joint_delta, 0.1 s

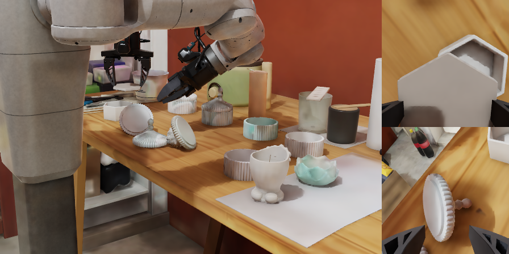R joints 0 -88 -28 -49 72 4 84, 355 122 89, -63 49 -60, 76 55 -34, 38. L joints 128 24 -119 -110 -12 -6 -73, 357 325 98, 0 0 -100, -79 61 0, 79. Camera -332 -934 377, 57 78 -27, 81 -59 1

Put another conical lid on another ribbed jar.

R497498498490498502484499 L492482513483516505501459
